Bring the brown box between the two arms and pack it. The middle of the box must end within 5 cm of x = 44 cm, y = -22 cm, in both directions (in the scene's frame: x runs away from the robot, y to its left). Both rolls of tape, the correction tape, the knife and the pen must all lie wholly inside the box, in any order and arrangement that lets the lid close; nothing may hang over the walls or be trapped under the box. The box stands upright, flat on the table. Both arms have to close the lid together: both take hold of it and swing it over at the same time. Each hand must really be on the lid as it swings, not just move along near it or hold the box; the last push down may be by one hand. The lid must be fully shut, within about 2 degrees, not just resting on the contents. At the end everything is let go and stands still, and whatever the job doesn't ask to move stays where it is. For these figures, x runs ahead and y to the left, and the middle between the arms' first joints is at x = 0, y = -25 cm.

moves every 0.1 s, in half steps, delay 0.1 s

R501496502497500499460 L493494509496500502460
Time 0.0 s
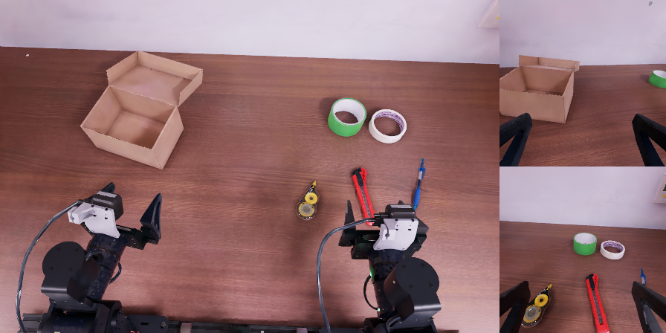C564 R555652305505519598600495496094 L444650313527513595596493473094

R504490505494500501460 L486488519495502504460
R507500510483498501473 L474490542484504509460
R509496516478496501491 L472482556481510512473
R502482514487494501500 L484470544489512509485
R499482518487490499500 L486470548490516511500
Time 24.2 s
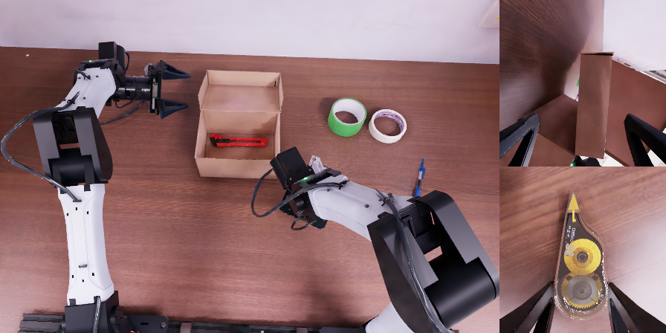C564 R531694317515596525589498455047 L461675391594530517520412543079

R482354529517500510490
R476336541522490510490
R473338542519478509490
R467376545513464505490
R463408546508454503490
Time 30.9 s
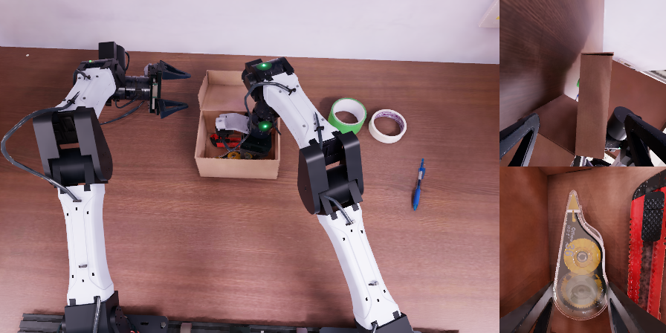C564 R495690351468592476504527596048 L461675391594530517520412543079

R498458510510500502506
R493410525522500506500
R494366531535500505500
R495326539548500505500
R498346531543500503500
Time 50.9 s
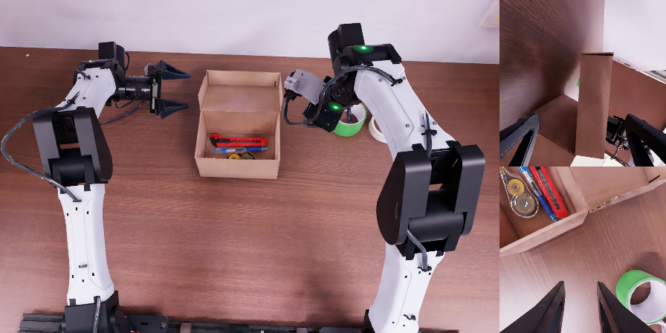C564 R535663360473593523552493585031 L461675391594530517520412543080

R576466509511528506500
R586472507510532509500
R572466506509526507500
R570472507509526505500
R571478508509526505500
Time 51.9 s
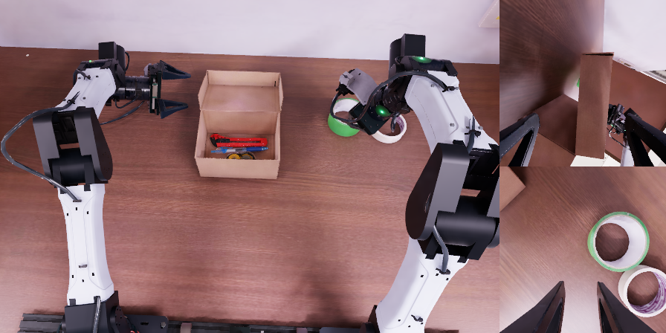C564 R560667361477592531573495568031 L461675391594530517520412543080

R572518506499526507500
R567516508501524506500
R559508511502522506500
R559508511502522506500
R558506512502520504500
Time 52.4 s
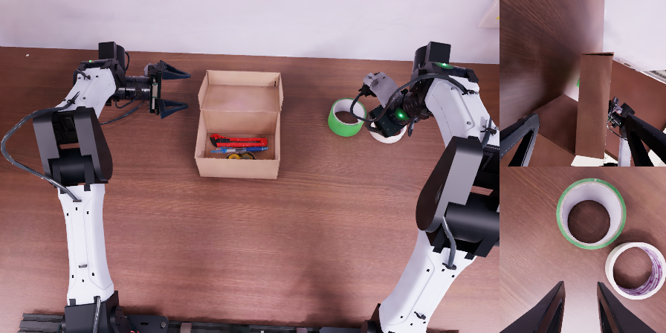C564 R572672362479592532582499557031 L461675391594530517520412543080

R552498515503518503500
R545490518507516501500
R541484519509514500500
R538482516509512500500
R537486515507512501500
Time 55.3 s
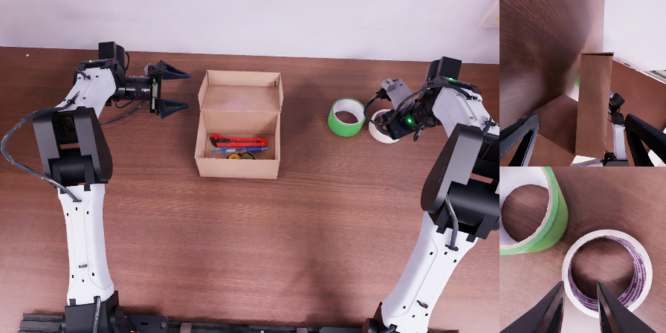C564 R584687369482591537590501543031 L461675391594530517520412543080

R476530500
R477530497496496500500
R478528494493496499500
R476530491491496500500
R476530491491496500500
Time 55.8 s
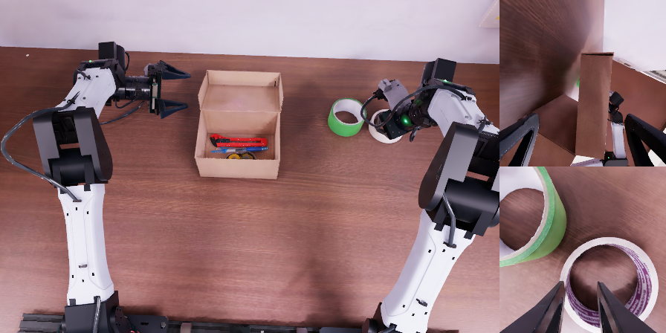C564 R583688371482591538590500543031 L461675391594530517520412543080

R478528490491496500500
R478528490491496500500
R480528489492498501500
R480528489492498501468
R480528489492496501468
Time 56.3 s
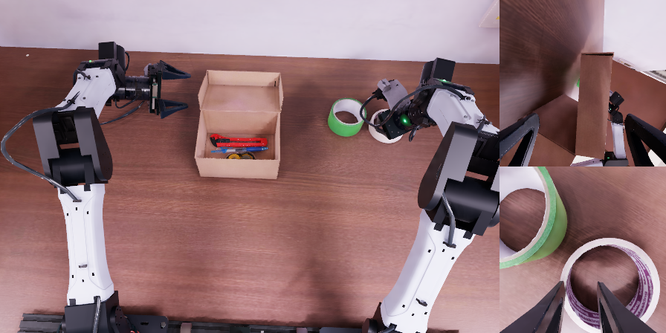C564 R582688371481591538590501543021 L461675391594530517520412543080

R491526489493498499490
R508510488
R518440507510502493500
R520390522518502492500
R520344522520502491500
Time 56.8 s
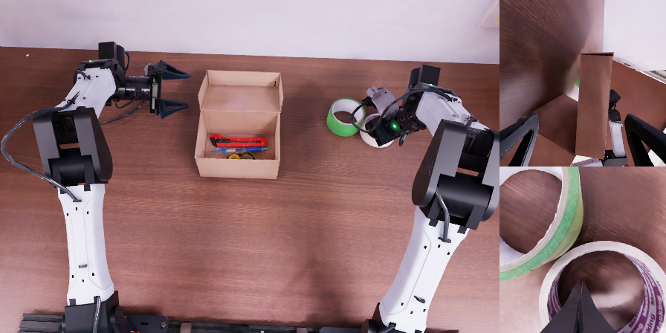C564 R578695368480593531589505545000 L461675391594530517520412543080

R521348528523502492500
R521364539529502492500
R519352529525502493500
R513330514520502496500
R515340520524502494500
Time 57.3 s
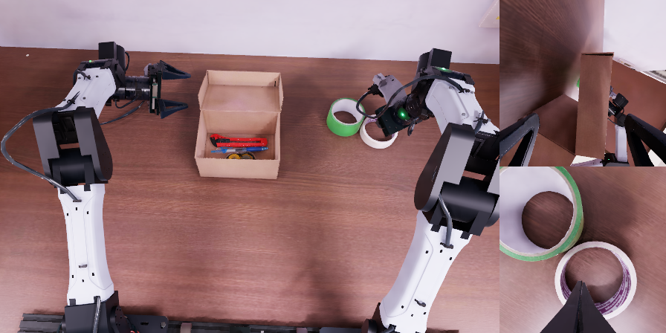C564 R579682369481593531589504545000 L461675391594530517520412543080

R517316523529502492500
R513352516524502494500
R490346511524504494500
R466338502522508495500
R468356503522508495500
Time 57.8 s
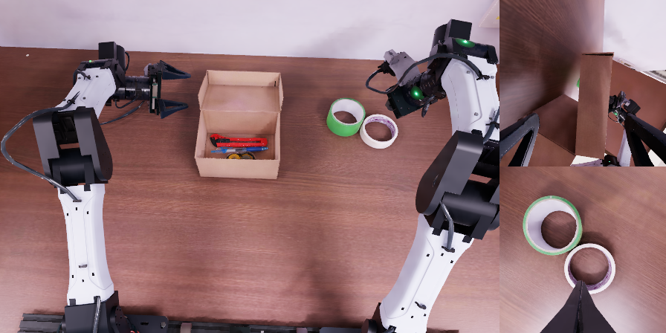C564 R578663369482593532590503543000 L461675391594530517520412543080

R450376504523510497500
R440410491517514499500
R424434481509516500500
R439444481507514501500
R441440484510516502500
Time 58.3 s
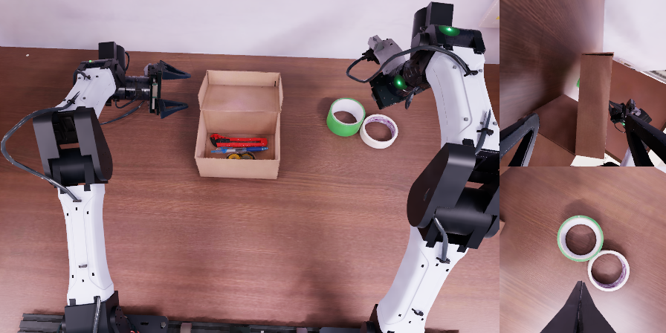C564 R564655368484592535592501540000 L461675391594530517520412543080

R442434486513518501500
R427428483513520501500
R445428489515516500500
R447430488513518501500
R446432486513520501500
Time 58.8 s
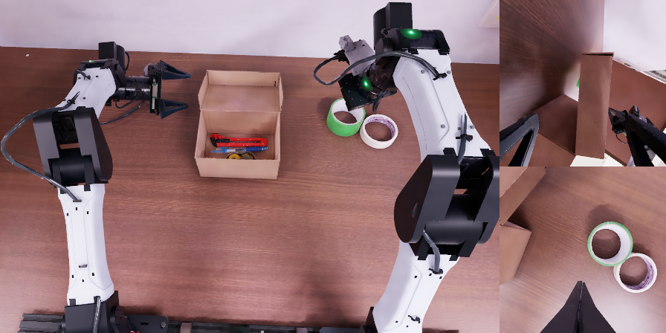C564 R551652365486592536594501533000 L461675391594530517520412543080

R430432485513520501500
R446434486514516503500
R450426491517518504500
R449420494517520504500
R434414494519520505500
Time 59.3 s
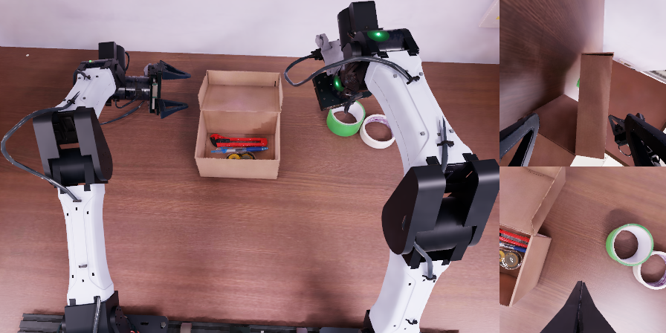C564 R537650363489593536597501525000 L461675391594530517520412543080

R443410499521516504500
R445422500518518505500
R444438500514520503500
R430456500510522502500
R444466500508518503500
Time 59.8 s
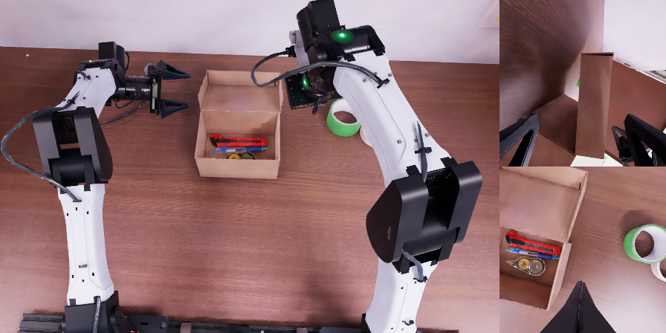C564 R522645361492592539598501519000 L461675391594530517520412543080

R444482502505520502500
R444486500505520502500
R426484501507522501500
R442478501508518503500
R444482502508518503500
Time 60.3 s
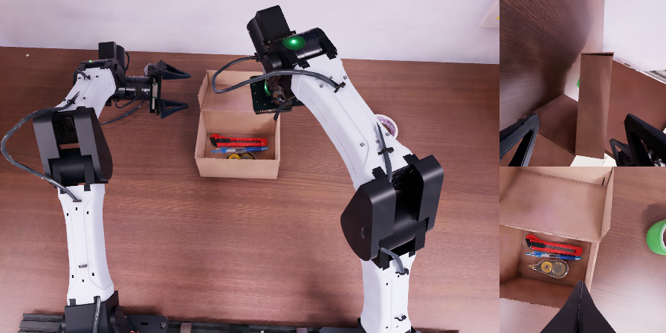C564 R507649359495593537599500511000 L461675391594530517520412543080

R444486502508520503500
R431490502510522502500
R446488502511518504500
R456498504509516505500
R469502509511516504500
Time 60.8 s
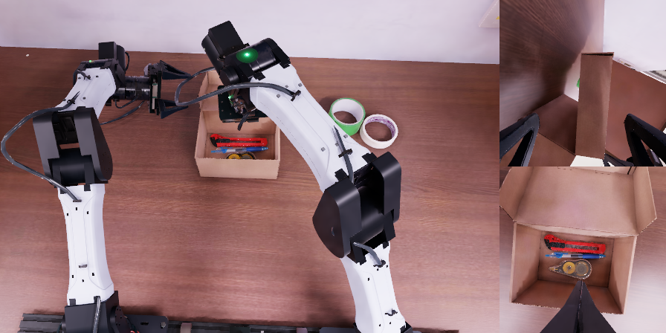C564 R495653357499593537600500504000 L461675391594530517520412543080

R466508512510516502500
R466510508507512501500
R474502509507510501500
R488492512510508502500
R496484515511506504500
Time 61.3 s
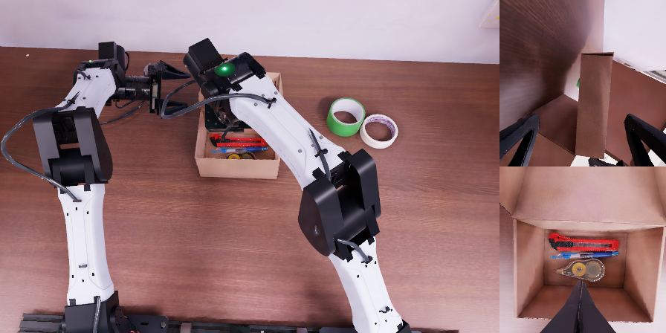C564 R489660356502593536600499498000 L461675391594530517520412543080

R501486513510504502500
R504494505504504500500
R507496501
R506496504
R508500503
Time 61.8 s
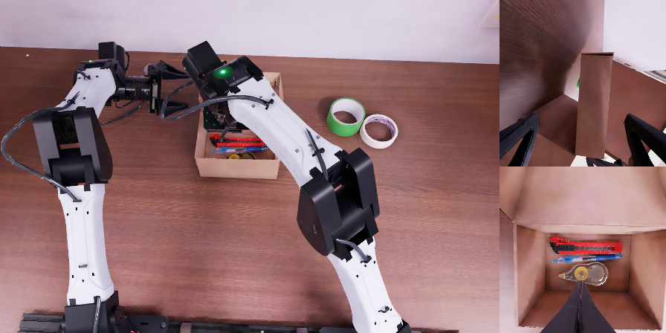C564 R489663357502593536600499497000 L461675391594530517520412543080

R506488504
R506478504506502499500
R503470507507502501500
R503470507507502501500
R503470507507502501500
R503470507507502501500
R501470508508502503500
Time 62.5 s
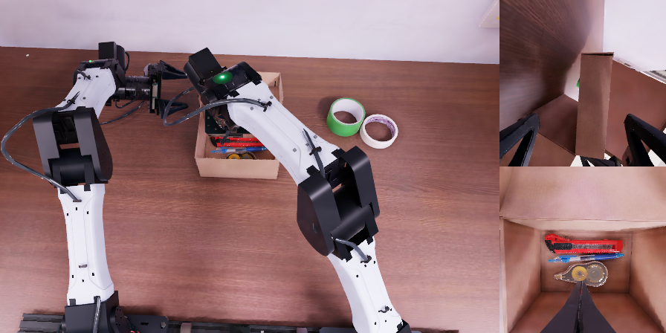C564 R489665357503593535600498497000 L461675391594530517520412543080

R500470509508502503500
R499472507508502503500
R500474504506500504500
R501480502
R499480503
